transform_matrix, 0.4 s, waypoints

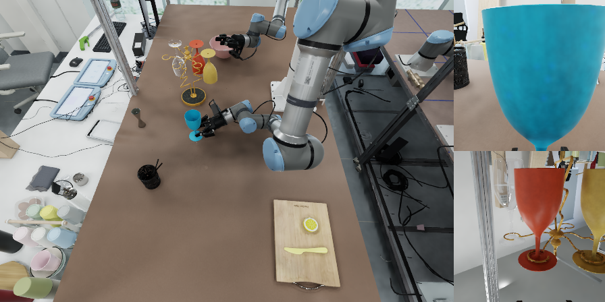R 450 -163 267, 74 59 33, -62 78 -1, 46. L 558 324 35, 89 31 -34, 32 -95 -1, 46. Camera 375 1109 1021, 1 -56 -83, -100 -3 1
right matrix: 0.266 -0.620 0.738 0.450 0.201 0.785 0.586 -0.163 -0.943 -0.007 0.334 0.267; gripper: 0.046
left matrix: 0.324 0.323 0.889 0.558 0.101 -0.946 0.307 0.324 0.941 -0.009 -0.339 0.035; gripper: 0.046

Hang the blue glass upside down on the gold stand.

left matrix: 0.323 0.323 0.889 0.568 0.106 -0.946 0.305 0.327 0.940 -0.005 -0.340 0.035; gripper: 0.000
